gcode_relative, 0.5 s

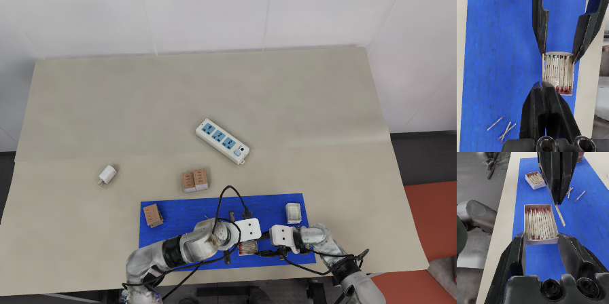R 252 -66 51, -6 88 -47, 100 6 -1, 32. L 267 -24 76, 13 -44 -89, -99 -15 -7, 1. Camera 60 19 1020, 44 -1 -90, 0 -100 1

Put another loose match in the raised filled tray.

T1 G91 G1 X0.0 Y0.0 Z0.0 A0.0 B0.0 C0.0 S31.2
T2 G91 G1 X-14.1 Y-3.7 Z-3.8 A0.8 B0.4 C-2.1 S0.0
